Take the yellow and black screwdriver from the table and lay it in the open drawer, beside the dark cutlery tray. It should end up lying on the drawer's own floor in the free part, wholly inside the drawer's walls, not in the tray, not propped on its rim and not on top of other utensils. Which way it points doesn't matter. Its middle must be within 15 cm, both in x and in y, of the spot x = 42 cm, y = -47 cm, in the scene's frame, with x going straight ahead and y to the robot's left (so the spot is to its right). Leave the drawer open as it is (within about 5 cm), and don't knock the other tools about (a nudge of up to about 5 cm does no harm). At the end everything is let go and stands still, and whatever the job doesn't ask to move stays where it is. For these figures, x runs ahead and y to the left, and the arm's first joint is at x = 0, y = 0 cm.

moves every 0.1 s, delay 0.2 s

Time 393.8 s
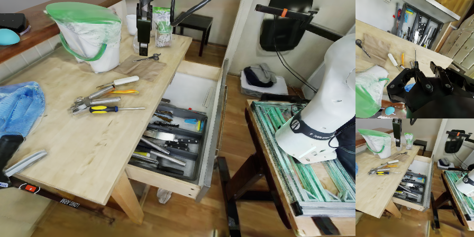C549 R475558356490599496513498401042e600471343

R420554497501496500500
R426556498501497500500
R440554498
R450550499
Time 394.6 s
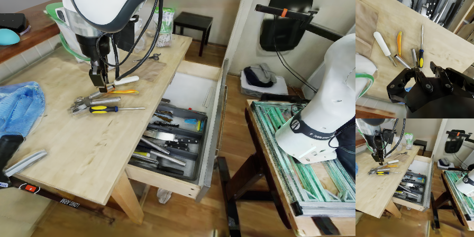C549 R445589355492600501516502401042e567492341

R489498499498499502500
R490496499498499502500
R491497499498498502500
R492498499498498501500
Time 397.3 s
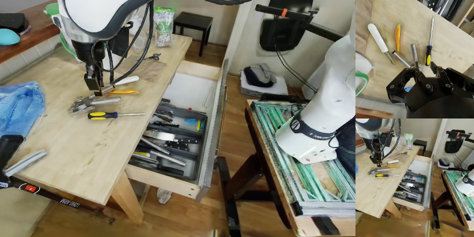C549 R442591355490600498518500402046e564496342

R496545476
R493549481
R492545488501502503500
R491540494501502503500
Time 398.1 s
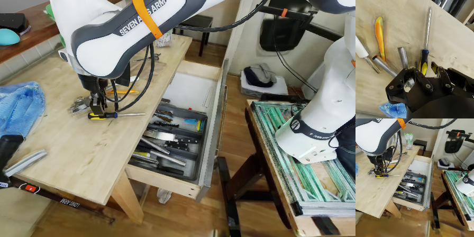C549 R442610347493600498520499402048e559501340

R493511497500502503500
R493509497500502503500
R493508497500502503500
R493507497500502503500
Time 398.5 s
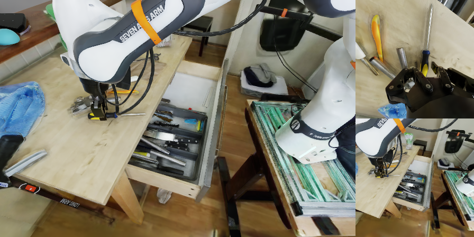C549 R442611347492600498520499402048e559502340

R493507497500502503500
R495507497
R497505498
R499503499
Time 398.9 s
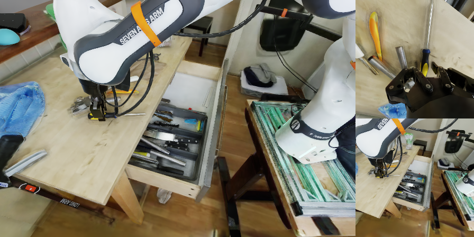C549 R441612347491600498519499402048e558503340

hold
hold
R501498500
R501498500
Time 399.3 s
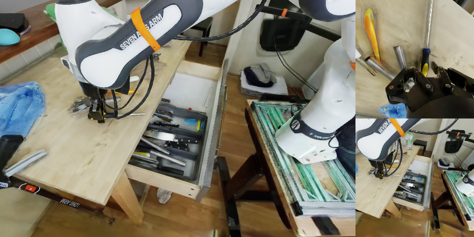C549 R440613346490599498518500402048e558504339

R501498500
R501498500
R501498500
R501498500
R501498500
R501498500
R501498500
R501498500
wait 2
R502500501
R502501501
R502501501
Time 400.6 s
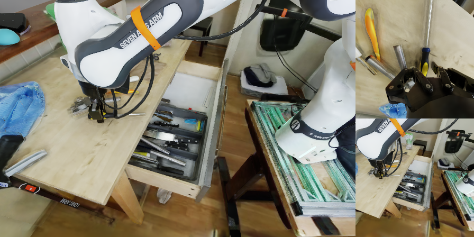C549 R440613346489599498518500402048e558503339

R502501501500500499460
R502501501500500499460
R502500501500500499460
R501500501500500499464
R501500501500500499472
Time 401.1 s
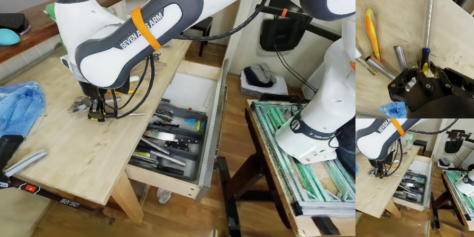C549 R440613346489599498518500402028e558503339

R501500501500500499472
R501500501500500500472
hold
hold
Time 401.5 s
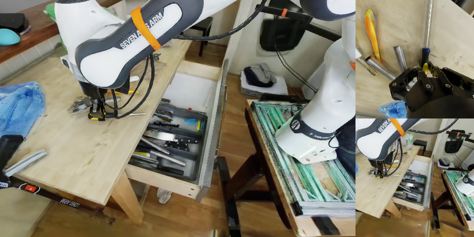C549 R440613346490599498518499402028e558503339

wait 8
R501489499
R502478500
R506458503500501500490
R511442506
R526434521500509499490
R539432534501515499490
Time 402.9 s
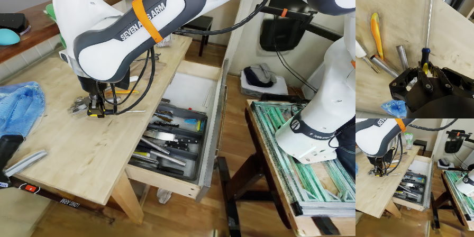C549 R441607347489599498517499401028e560500340

R555451552501522499490
R565469562501527499490
R571487568501531499490
R571497570501534500490
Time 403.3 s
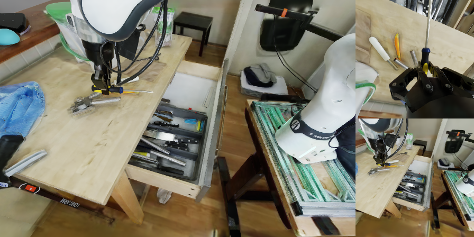C549 R450589358489599499502499400028e570489342

R568500570501536501490
R566499569502538501490
R564497569502539501490
R562496568503540502490
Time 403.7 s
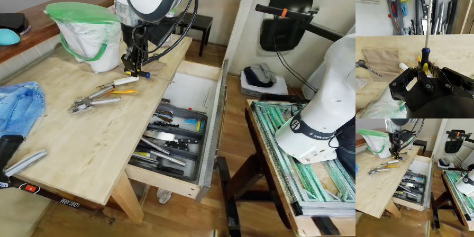C549 R471588381492600501467499406028e582479346

R560495568503540502490
R558495568503541502490
R557495569503541502490
R556495571503541502490
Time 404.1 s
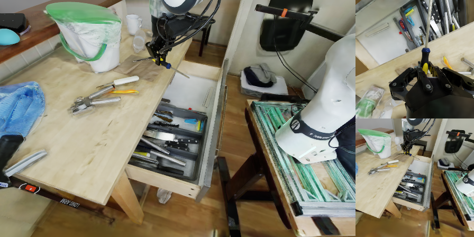C549 R491589403494600505431500427028e591475350

R556495572504540501490
R556494574504540501490
R555495575504538501490
R555497575504537500490
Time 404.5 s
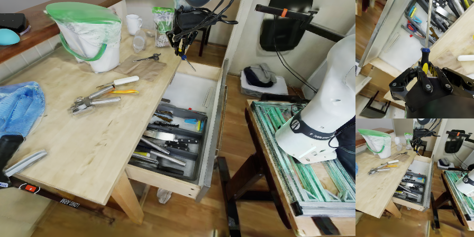C549 R513589427498600507405500468028e598472354

R553508574504534500490
R551519574503532499490
R542543566503528499490
R532562561503526499490
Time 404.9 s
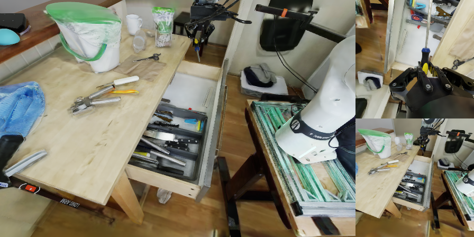C549 R530589446500600508400500500028e600473358

R517582548504518498490
R506595537504511498490
R495600526504504498490
R490601520503500498490
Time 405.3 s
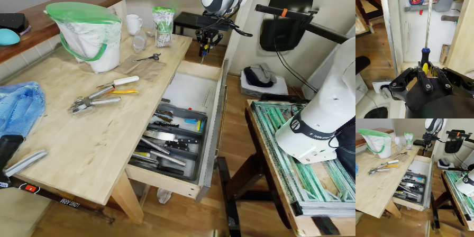C549 R544608460501600507404499527028e590480366

R489593518503499499490
R487586518503498499490
R487575519502498500490
R487567518502498501490
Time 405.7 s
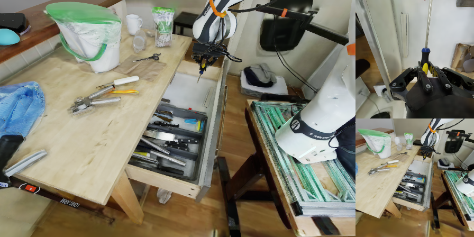C549 R545633460504600508404501528028e578491373

R486556517502498502490
R487549516502498502490
R487539515502498502490
R486532514502498502490
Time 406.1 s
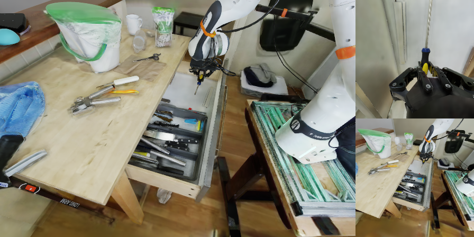C549 R545653461505600508404502528028e570504380

R486524513502498502490
R487519512501498502490
R487516511501498502490
R488514511501498503490
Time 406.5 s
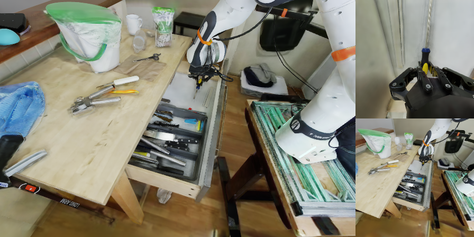C549 R545659462505599509404503528028e568509383

R488512510501498503490
R489511510501498503490
R489510510502499502490
R489509510502499502490
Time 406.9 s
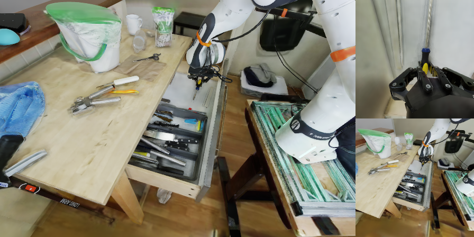C549 R545660462505600508404503528028e568510384

R489509510502499502490
R489508509
R491508508
R494506506
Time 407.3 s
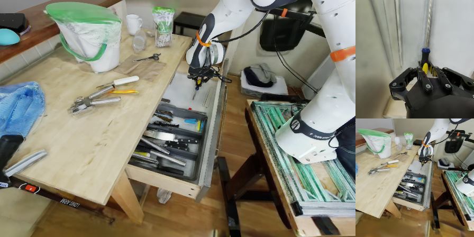C549 R544661463504599509404502528028e568511384

R497504504
R499504502
R500504500
R501504499
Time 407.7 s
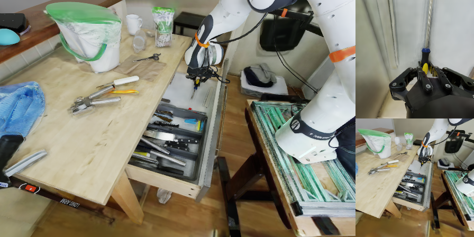C549 R542662465503599510404500527028e568513385

R501504499
R501503499
R501502499500500500540
R501501499500500500540
R501495498500500500540
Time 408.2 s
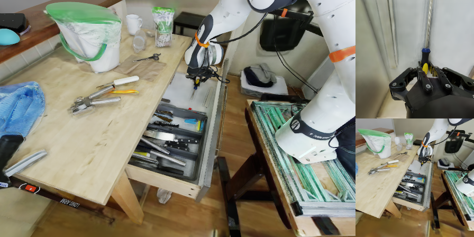C549 R542662465503599510404500527028e568513386

R501487497500500499540
R500469495499500500540
R500453494499500500535
R501430491499500499527
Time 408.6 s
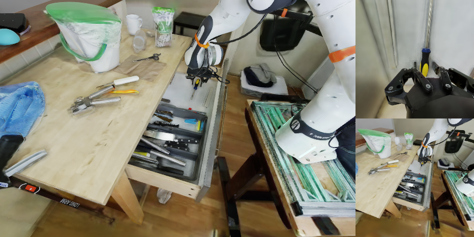C549 R541662466502599511404499527061e568512385

R504414485498500498519
R507402479497500498510
R510398475496501498500
R514399473495502498500
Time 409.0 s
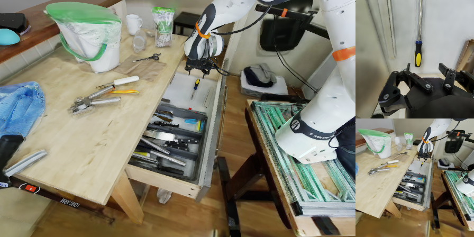C549 R538648469501599514403498526088e570505381

R516402472495502498500
R517412472495503498500
R517422472496503498500
R517439472496503498500
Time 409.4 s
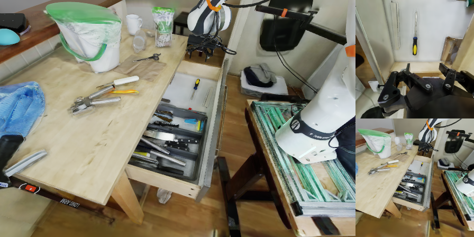C549 R537616469501599514403497524088e579489371

R517453473496503497500
R517472475496503497500
R517486477496503497500
R517495479496503497500
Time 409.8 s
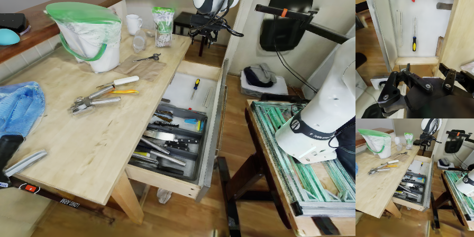C549 R537601468500599514403497524088e586481366

R517499480496503496500
R516498481496502496500
R515497482497502497500
R512496484497502498500
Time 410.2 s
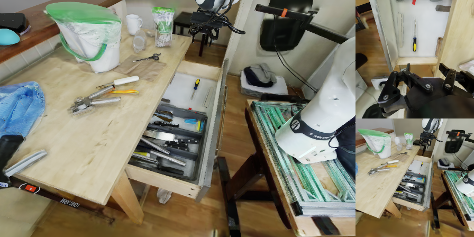C549 R538599466501599512403498525088e588480365

R508496488
R505497493
R502498497
hold
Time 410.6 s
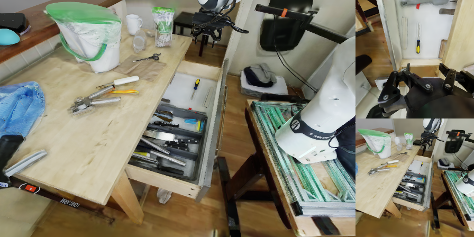C549 R541598463503599510404500527088e590478364

R499501501
R498502502
R499501503
R499501503
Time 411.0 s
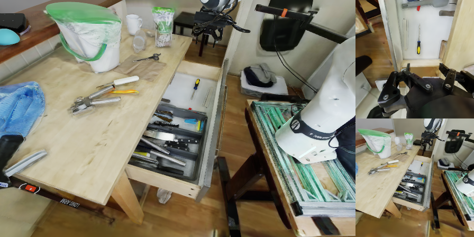C549 R542598462503600509404500527088e591478363

R499501503
R499501503
R499501503
R499501503
R499501503
R499501503
R499501503
R499501503
R499501503
R499500502
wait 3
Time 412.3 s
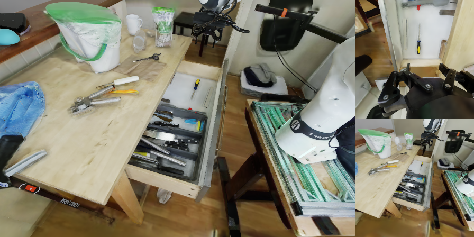C549 R541598462503599510404501527088e591478364

hold
hold
hold
hold
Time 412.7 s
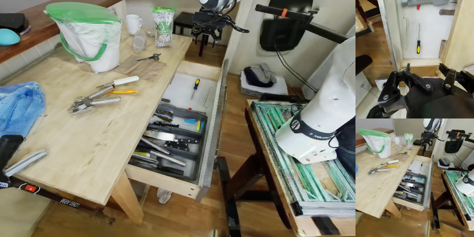C549 R541598463503599510404501527088e591478364

hold
hold
hold
hold
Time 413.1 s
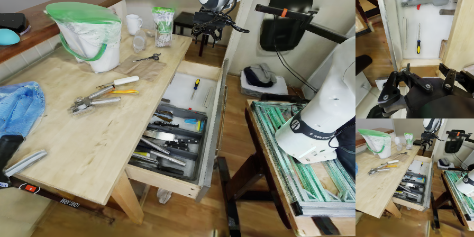C549 R541598463503599510404501527088e591478364

hold
hold
hold
hold
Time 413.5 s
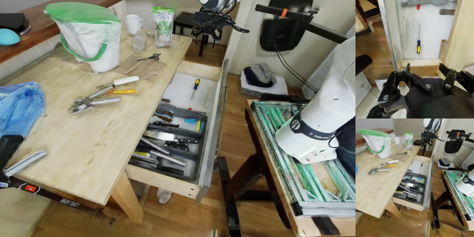C549 R541598463503599510404501527088e591478364

done
